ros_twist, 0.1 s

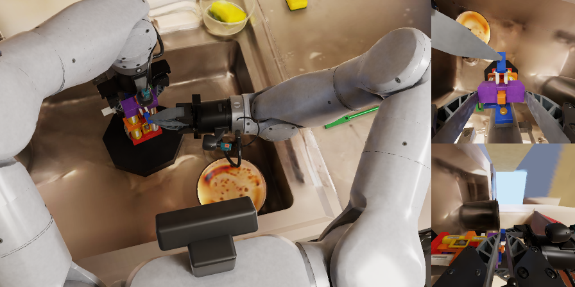R 384 48 325, 14 99 3, 0 -3 100, 7. L 448 76 310, 5 4 -100, -26 97 2, 73. Camera -71 19 1115, 43 -9 -90, -21 -98 0

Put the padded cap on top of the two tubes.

right_twist: {linear: {x: 0.000, y: 0.000, z: 0.000}, angular: {x: 0.00, y: 0.00, z: 0.00}}
right_gripper: {position: 0.000}
left_twist: {linear: {x: 0.000, y: 0.000, z: 0.000}, angular: {x: 0.00, y: 0.00, z: 0.00}}
left_gripper: {position: 0.032}
